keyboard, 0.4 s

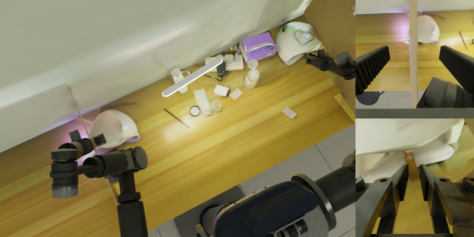R 643 1389 756, -11 75 65, 99 0 16, 19. L -306 1007 219, -15 95 26, 91 2 42, 75. Camera 1429, -1 95 30, 100 1 0

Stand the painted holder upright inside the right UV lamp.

R> a6 f8 w7 x12
